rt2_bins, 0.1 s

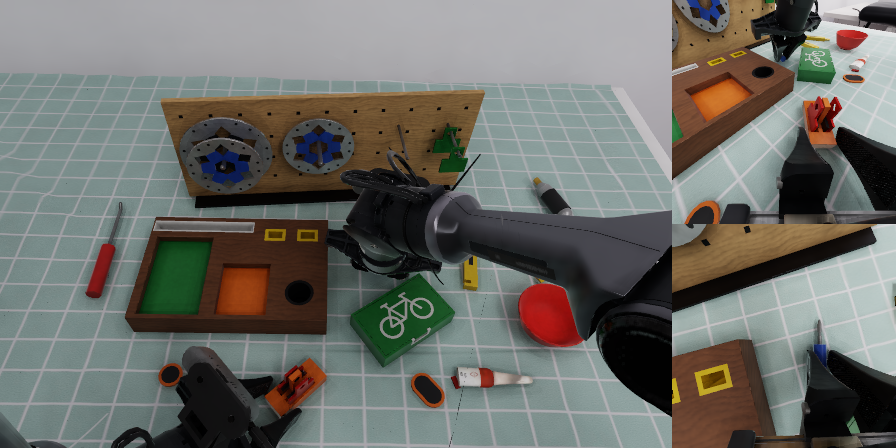R 408 -48 14, 43 -11 -90, -26 -97 -1, 20. L 209 83 18, 59 -61 -53, -72 -70 -1, 42. Camera 34 32 551, 63 -2 -78, 0 -100 3

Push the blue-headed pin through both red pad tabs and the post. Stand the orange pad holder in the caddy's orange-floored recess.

0 128 128 128 128 128 128 213 128 128 128 128 128 128 161
